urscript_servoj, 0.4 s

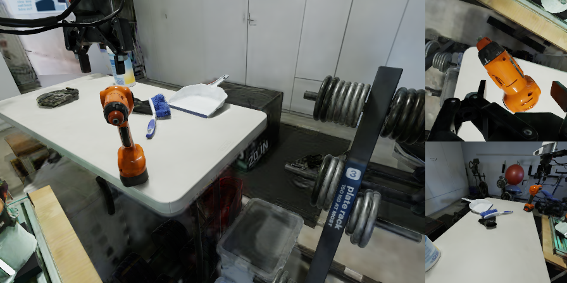R joints 3 -37 -7 -136 -9 93 -30, 321 -62 297, -13 -10 -99, -46 89 -3, 88. Camera 147 -595 443, 56 63 -54, 73 -68 -3
servoj([0.0471, -0.6493, -0.1181, -2.3742, -0.1645, 1.6163, -0.5168])
rq_move(0)

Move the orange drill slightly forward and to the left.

servoj([0.1383, -0.7295, -0.2308, -2.4374, -0.1889, 1.6982, -0.8901])
